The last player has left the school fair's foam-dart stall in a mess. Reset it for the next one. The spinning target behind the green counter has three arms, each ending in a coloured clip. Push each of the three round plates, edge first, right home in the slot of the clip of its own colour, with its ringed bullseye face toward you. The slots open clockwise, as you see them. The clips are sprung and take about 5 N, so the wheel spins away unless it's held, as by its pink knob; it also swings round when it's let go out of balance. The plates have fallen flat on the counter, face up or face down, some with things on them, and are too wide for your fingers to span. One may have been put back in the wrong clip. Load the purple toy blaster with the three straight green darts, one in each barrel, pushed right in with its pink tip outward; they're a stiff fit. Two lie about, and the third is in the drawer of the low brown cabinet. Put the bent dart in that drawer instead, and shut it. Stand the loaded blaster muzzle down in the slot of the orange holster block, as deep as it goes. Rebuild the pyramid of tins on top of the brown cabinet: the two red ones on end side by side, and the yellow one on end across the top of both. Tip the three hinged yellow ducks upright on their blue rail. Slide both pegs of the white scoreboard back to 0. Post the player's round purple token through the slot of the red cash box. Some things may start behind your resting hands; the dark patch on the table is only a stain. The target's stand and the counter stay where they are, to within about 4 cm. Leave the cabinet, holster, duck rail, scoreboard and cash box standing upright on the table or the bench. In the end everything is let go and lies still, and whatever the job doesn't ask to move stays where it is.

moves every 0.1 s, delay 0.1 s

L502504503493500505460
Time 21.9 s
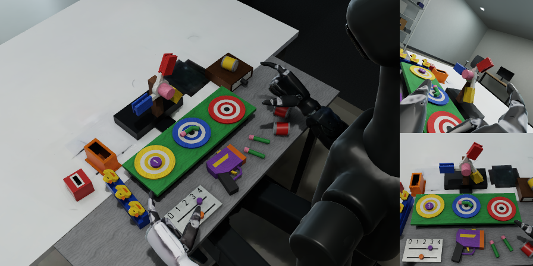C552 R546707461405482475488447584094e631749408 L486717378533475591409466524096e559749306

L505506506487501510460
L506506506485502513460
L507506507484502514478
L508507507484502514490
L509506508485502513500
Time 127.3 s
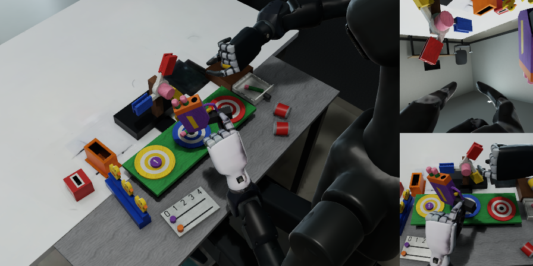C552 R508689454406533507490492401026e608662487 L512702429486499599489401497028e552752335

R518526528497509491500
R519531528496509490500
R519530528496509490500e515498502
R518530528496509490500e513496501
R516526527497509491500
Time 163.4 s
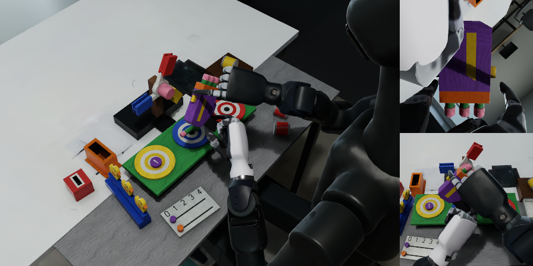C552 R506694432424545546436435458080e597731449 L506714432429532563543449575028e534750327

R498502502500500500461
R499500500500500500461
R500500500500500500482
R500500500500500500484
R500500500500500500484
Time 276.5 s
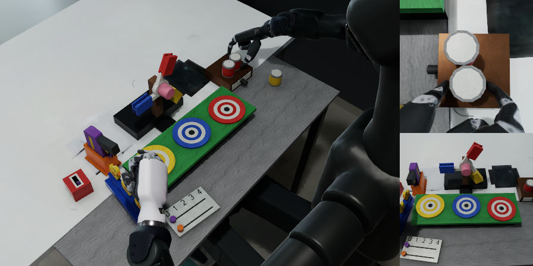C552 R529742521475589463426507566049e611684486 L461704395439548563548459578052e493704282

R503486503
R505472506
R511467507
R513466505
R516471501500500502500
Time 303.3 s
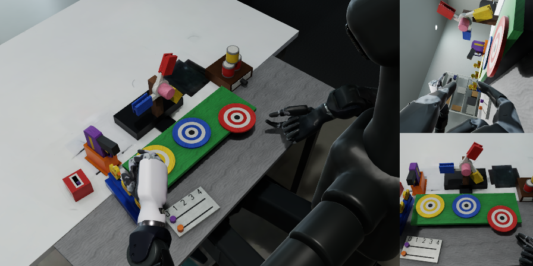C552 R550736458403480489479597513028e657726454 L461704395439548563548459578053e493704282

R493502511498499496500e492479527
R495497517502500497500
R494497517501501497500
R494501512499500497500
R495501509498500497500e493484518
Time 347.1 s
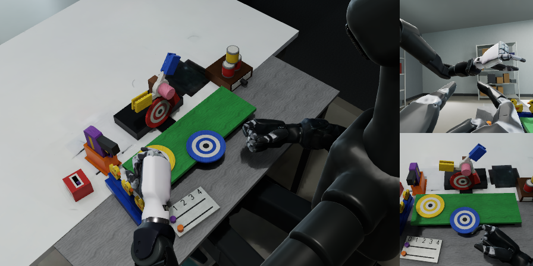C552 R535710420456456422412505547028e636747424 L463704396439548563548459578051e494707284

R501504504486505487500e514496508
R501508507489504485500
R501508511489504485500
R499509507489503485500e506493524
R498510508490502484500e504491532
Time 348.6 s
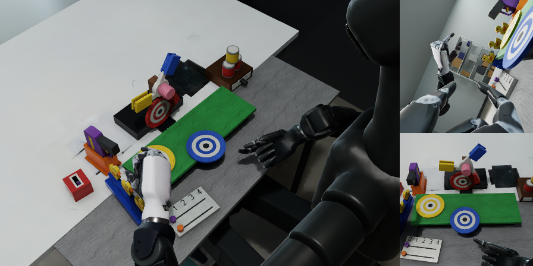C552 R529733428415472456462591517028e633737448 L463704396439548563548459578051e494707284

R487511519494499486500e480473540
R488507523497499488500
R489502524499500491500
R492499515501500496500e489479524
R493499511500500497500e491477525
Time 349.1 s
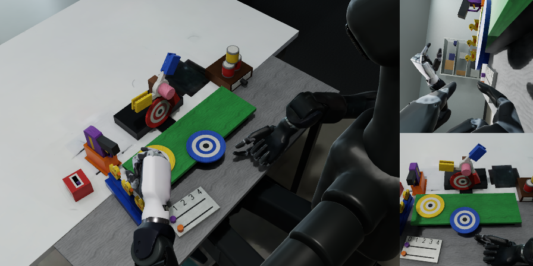C552 R525741433411486457483599503028e626730459 L463704396439548563548459578051e494707284

R494498513500500496500
R492496518501501497500
R493497513500500497500
R494500510499499496500e489477520
R494500509499499496500e488473523
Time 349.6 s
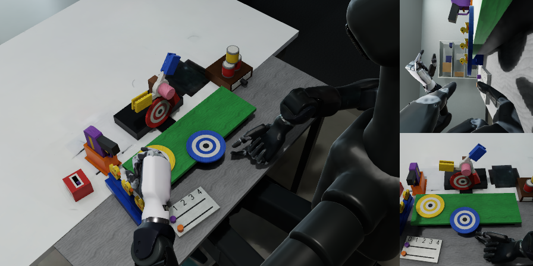C552 R523744435410492457492600497028e623724466 L463704396439548563548459578051e494707284

R493494515502500498500
R491487518503501502500
R495491509
R497494505
R498494504
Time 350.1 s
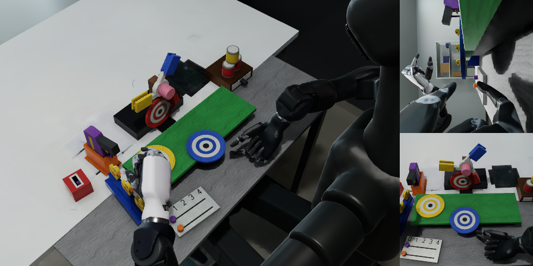C552 R522746437410495457496600496028e621718471 L463704396439548563548459578051e494707284

R497494504e498494505
R498496502
R498496502
hold
hold
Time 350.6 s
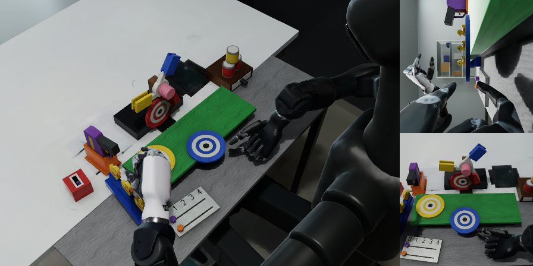C552 R522744438410494456495600497028e620716472 L463704396439548563548459578051e494707284

hold
R494500499
R487500498
R484500497e481490505
R484499494e480487506
R483494499
R482492502
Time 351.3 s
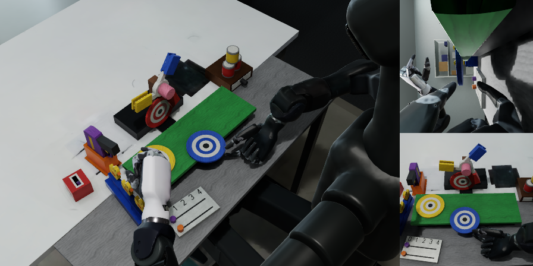C552 R519747436411496455497600496028e616714473 L463704396439548563548459578051e494707284

R489496498500500501468
R494498497500500500468e493496501
R498499498500500500491e496496502
R498497499
R498498500
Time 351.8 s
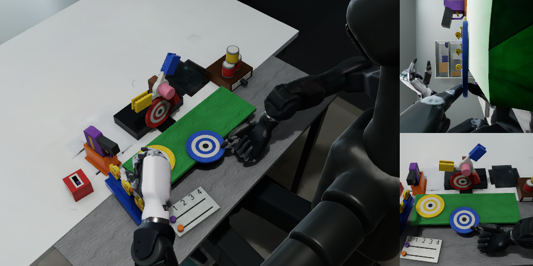C552 R514744437410495456496600498004e611712473 L463704396439548563548459578051e494707284

hold
R499485499
R500470499
R500455499
R499447503
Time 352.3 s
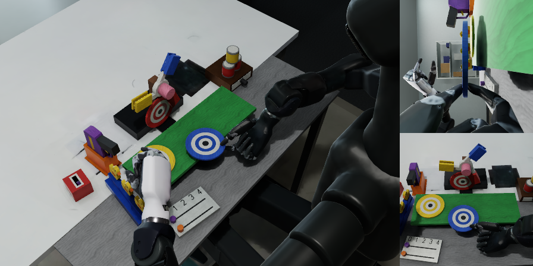C552 R514738436410495456496600496004e610710475 L463704396439548563548459578051e494707284

R499464502e493471514
R499483503e496480510
R499495504
R499498503
hold
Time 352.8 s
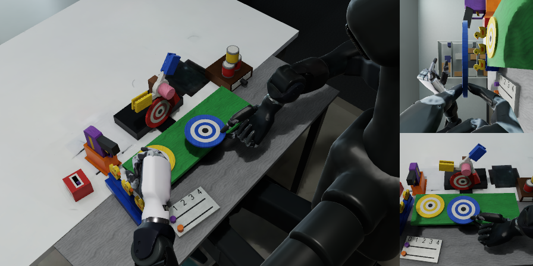C552 R514727437410495456495600497004e608701479 L463704396439548563548459578051e494707284

hold
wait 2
R509496509508498499500
R518492517515495498500
R519488521517494499500 L504503514499500503500
R516487522516495500500e509456517 L509506528498499506500
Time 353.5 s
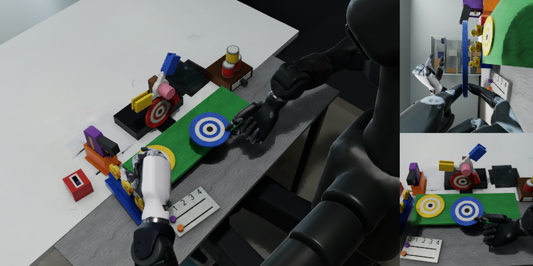C552 R517726438412500453497600505004e610698481 L463704396439548563548459578051e494707284

R515489519515496500500e507454515 L513506538498500507500
R507485516511498501500 L512501529500501504500
R503480517511498503500 L511500529500501504500
R508488516512496501500 L511503533498500506500
R512490517513495500500e507464507 L514505539498500507500
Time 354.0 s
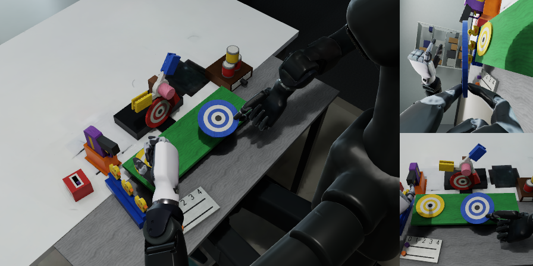C552 R523721445415511448497596526004e613683486 L466708409432544559549468581051e491714296

R509493513510497500500e504466506 L511501529500501504500
R505484515511496502500 L511502529500501504500
R503481516512495504500 L509504532498499507500
R509488517513494501500 L513506539498500507500
R508494512509496500500e505474501 L511502529499501504500
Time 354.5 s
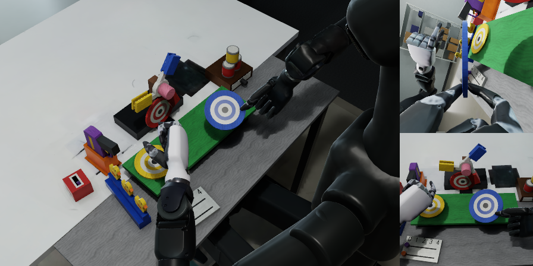C552 R527718450419520445494591541004e616672488 L470711422427539556551475583051e490720309

R506493513509496501500e504472501 L510503529499500504500
R502486515512494503500 L509504532498499506500
R501482518513493504500 L513507539498500506500e495500539
R503490513509496502500 L511503529499500504500e493495528
R503493515508496502500 L510501528499500506500
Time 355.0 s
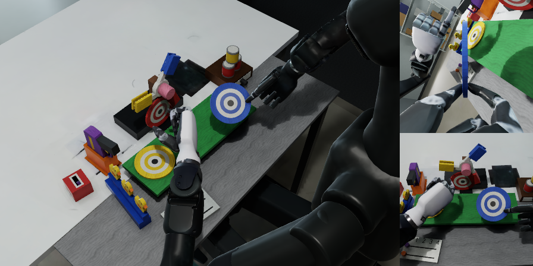C552 R530715456425530441489582556004e619662489 L476715438424535554552484584051e489724325

R503494516510494502500e505480499 L510502533498500507500
R503494519511493502500e505477498 L513505539498500507500
R499488514509495503500 L511503529499500505500
R495484518511493505500 L508502523499500503500
R499490522514490504500 L505502523498500504500e497492523
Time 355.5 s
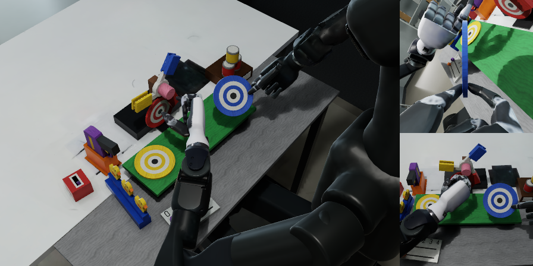C552 R532713462430536438480573565004e621655488 L480717451420529553553491585051e490724339

R498491529516489506500 L504503525498499505500e497491526
R497492530515489506500e506483497 L507501527499500505500
R495494531514489506500e502483497 L502499522500500504500
R488486530515488509500 L496498517
R480481530515488513500 L491497513
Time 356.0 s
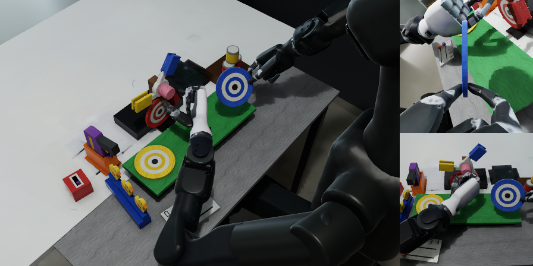C552 R531711472441546434459553574004e624651488 L480720461418526551551496586051e490722348

R483492530513489511500 L490497512
R478499529510490512500e487507501 L491496511
R474503527509490512500e481514501 L491496511
R469504521508490513500 L494496507
R469504516505492512500 L498496504
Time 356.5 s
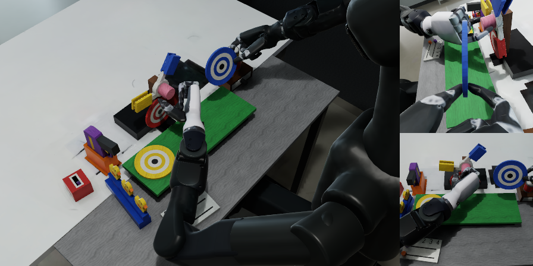C552 R521705486443547432435525572004e620653488 L476720465417525550551497586051e490720352

R476511512503494509500 L501496502
R482513507502496506500 L501497502
R485512505501497504500 L501497502
R486508503501496504500 L501497502500501500460
R488506503501497504500 L501497502500500500460
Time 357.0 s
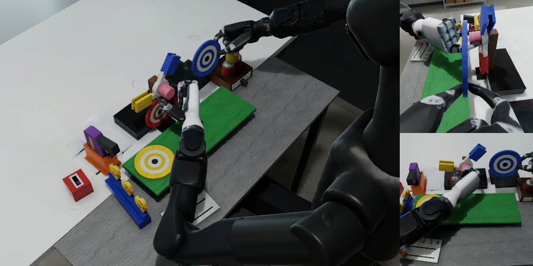C552 R512705491442542430427511567004e613661488 L475720465417524550551497586051e489720352

R490506502501498503500e493519499 L499498501500500500477
R492507501501498503500e495519499 L500498500500500500479
R495511502500499501500 L500499500500500500479
R495514503500499500500 L499499500500500500479
R493507501501498502500
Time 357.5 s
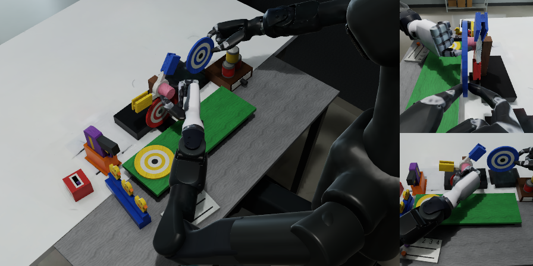C552 R508704493442539429423504564004e609668487 L476719466418525551552497585037e489720352

R495505500
R497504498e499510499
R499504498e501508500
R501508500
R502508500
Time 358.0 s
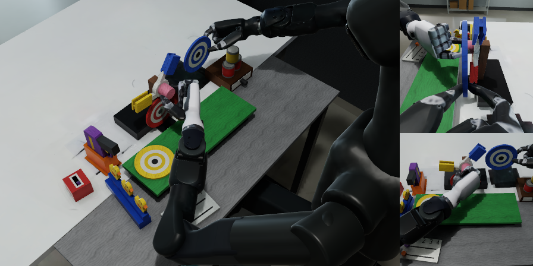C552 R505703493442538428422500563004e608671487 L476719466418525551552497585037e489720352

R501506500
R500502499
hold
L500499500503500493490
L501500500505500487490
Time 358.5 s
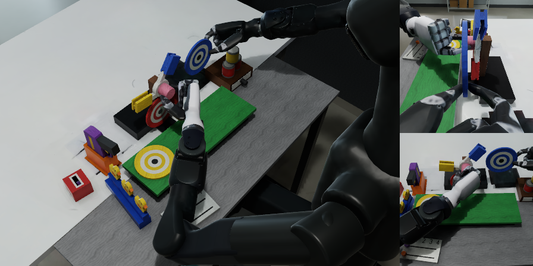C552 R506706493443539428422502563004e608671487 L476719466418526551552496585037e490720352

L500500500507501484490
L500500500508501483490
L499500500507501483490
Re503508500 L500501500507502483490
Re503508500 L500500500508502483490
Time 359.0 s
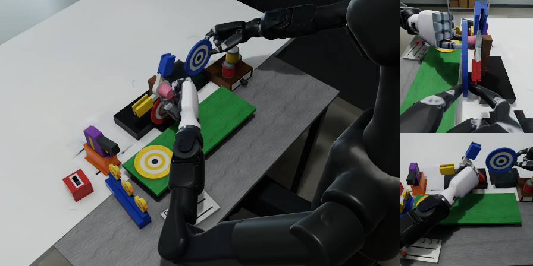C552 R506706493443539428422502563004e608671487 L476719466427540556551477583037e492723352

R502504501 L500500500508502483490
R502504500 L500501500505501490490
R499497501 L500501500502500497490
R498495501
R499498500
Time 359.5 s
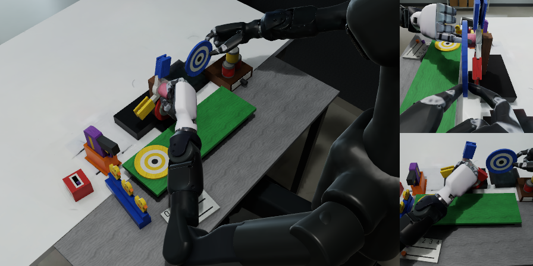C552 R506707493443539428422502563004e609674487 L476719466438548562547460579037e494725351

hold
hold
hold
hold
R492496503501500499500
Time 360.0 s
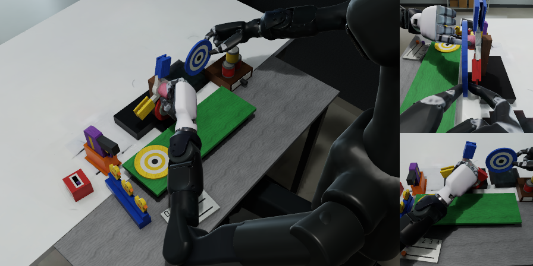C552 R506706493443539428422502563004e609674487 L476719466438548562547460579037e494725351

R486494505502501498500
R486493503
R486491498502500499500
R488493498
R488492498502500500500
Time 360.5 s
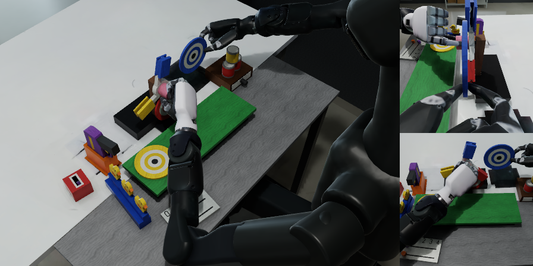C552 R502705495443542430423503564004e604672486 L476719466438548562547460578037e494725351

R491494498
R492495496
R493497495
R493497494
R494496494
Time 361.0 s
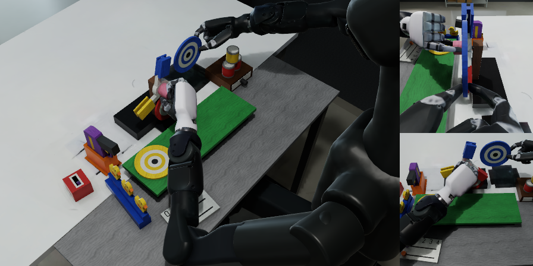C552 R498703493443543430423502564004e601671485 L476719466438548562547460578037e494725351

R495497496
R497498498
hold
hold
R499498501
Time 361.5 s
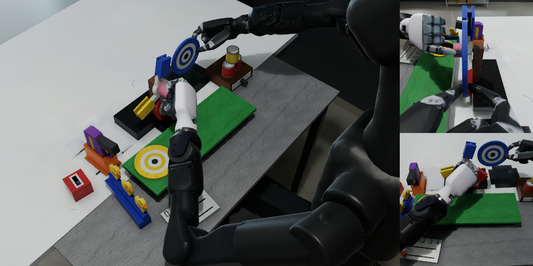C552 R497702492443543430423502563004e600671485 L476719466438548562547460578037e494725351

R500499501
R500499501
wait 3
R499499499
R498499497
R497499496
R497499495
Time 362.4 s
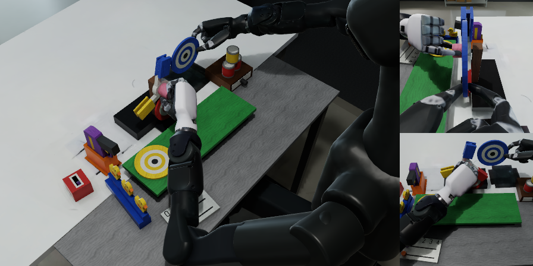C552 R497702492443543430423502564004e600671485 L476719466438548562547460578037e494725351

R496499495
R495499495
R495499494
R495499494
R495498494
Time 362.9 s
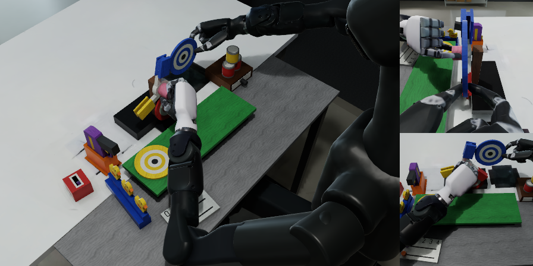C552 R495702490443543430423502564004e599670485 L476719466438548562547460578037e494725351

R495498495
R494497492
R493497489
R492496486
R492495485
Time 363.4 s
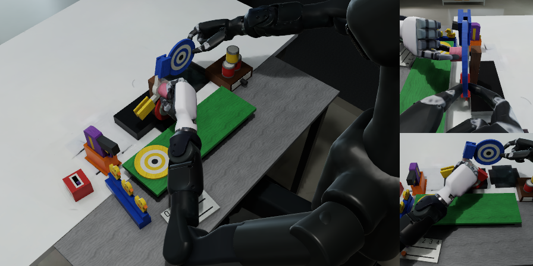C552 R494702489442544432425502566004e598670484 L476719466438548562547460578037e494725351

R492495484
R491494483
R490494482
R489493479499497500500
R488492477498497501500
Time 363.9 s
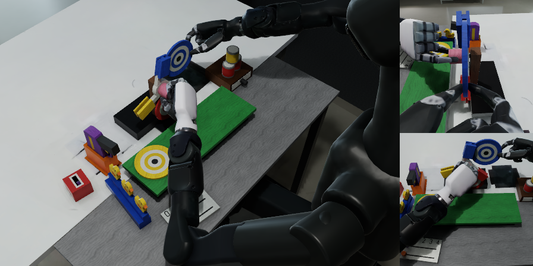C552 R492701488442546433426503567004e597669484 L476719466438548562547459578037e494726351

R487490475498496502500
R487490474498496502500
R489490478499497502500
R490491479499496502500
R491492479498495502500
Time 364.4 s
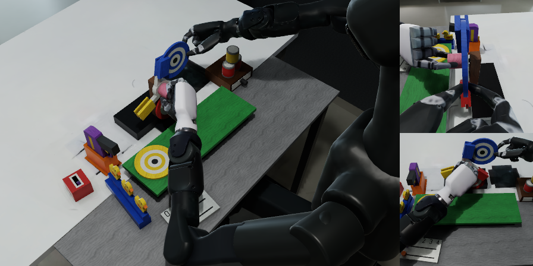C552 R490701485441547434427504568004e596668483 L476719466438548562547459578037e494726351

R493494482498495502500
R495495485498495502500
R496496487498495502500
R497497489498495502500
R498498491498496502500
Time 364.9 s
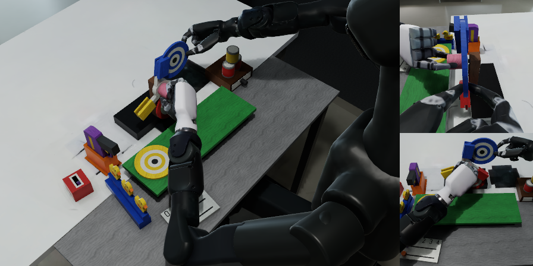C552 R489700486442547434426504567004e595668483 L476719466438548562547459578037e494726351

R499499493498496502500
R500499493499497502500
R499499492499497502500
R499499493
R499499492
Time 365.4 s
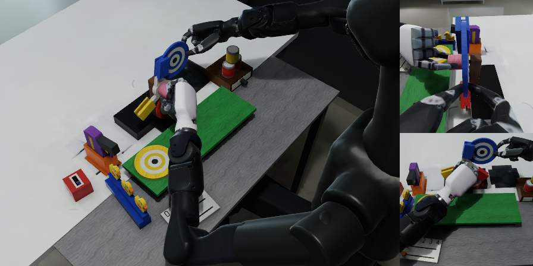C552 R490700485442545432425503566004e595668483 L476719466438548562547459578037e494726351

R499499492
R499498493
R499498493
R499499493
R499499494
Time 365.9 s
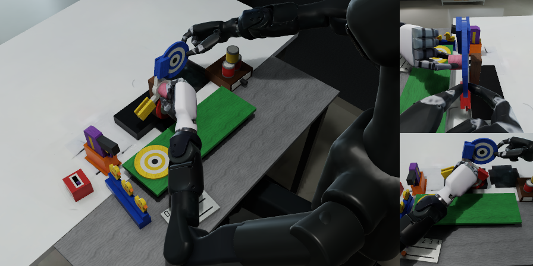C552 R490700485442545432425503566004e595669483 L476719466438548562547459578037e494726351

R499499495
R499499495
R498499495
R499499496
R499499496
R499499496
R498499496
R498499496
R498499496
R499499496
R499499496
R499499496
R499499496
R500500499500500500528
R502500502500499500528
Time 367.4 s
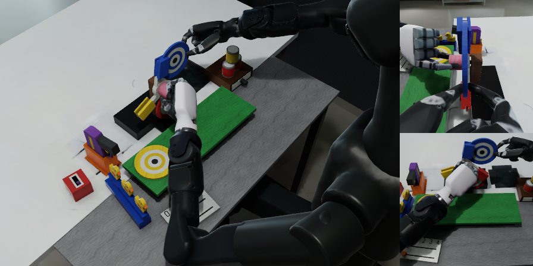C552 R490700485442544431424503565006e595669483 L476719466438548562547459578037e494726351

R502501502500500500517
R503506515501504498505
R512503526502505498500
R518501533502505498500
R522499537502506498500
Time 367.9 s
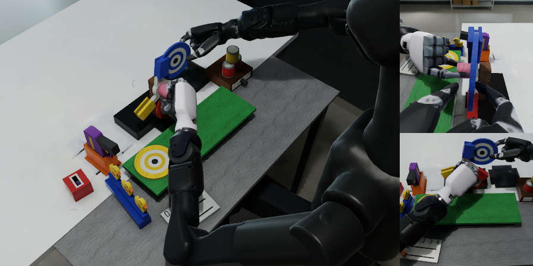C552 R490698480447542426420503560021e595669483 L476719466438548562547459578037e494726351

R517501535502507499500
R515501533502507499500
R515503530502506498500
R515503530502506498500
R514503530502506498500
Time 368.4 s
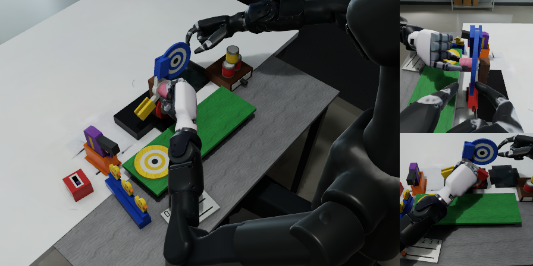C552 R495696485447541426420503560022e600667485 L476719466438548562547459578037e494726351

R513504529502506498500
R512505527502506498500
R512505527502507498500
R512504527502507498500
R511504525502506498500
